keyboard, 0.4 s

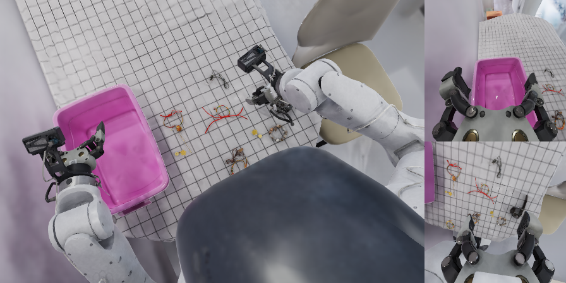R 138 813 299, -31 90 30, 75 4 66, 97. L -329 703 153, -32 41 85, 94 0 35, 121. Camera 1043, 0 98 18, 100 0 0

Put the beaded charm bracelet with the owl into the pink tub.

R> d47 f67 s51 k14 q7 l12 x20 L> a15 r73 s4 i8 q2 j3
